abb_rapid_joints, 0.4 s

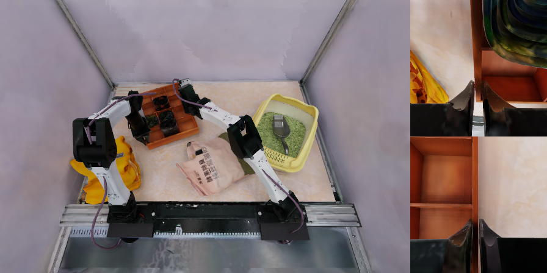R joints 39 150 130 -19 16 10, 538 91 56, 74 28 -62, 36 -93 1, 7. L joints -1 112 81 -58 1 -22, 330 289 55, 0 0 -100, 36 -93 1, 7. Camera -117 -26 874, 50 3 -87, 0 -100 -4
T_ROB_R: MoveAbsJ [39.4,150.2,130.1,-19.0,15.9,9.8], vmax, fine, tool0;
T_ROB_R: g_MoveTo 7.1;
T_ROB_L: MoveAbsJ [-0.9,112.4,80.6,-58.2,0.6,-21.8], vmax, fine, tool0;
T_ROB_L: g_MoveTo 7.0;

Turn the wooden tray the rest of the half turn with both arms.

T_ROB_R: MoveAbsJ [38.3,152.1,131.4,-11.9,11.5,4.9], vmax, fine, tool0;
T_ROB_R: g_MoveTo 0.0;
T_ROB_L: MoveAbsJ [-2.6,109.6,76.5,-53.2,-1.8,-28.0], vmax, fine, tool0;
T_ROB_L: g_MoveTo 0.0;
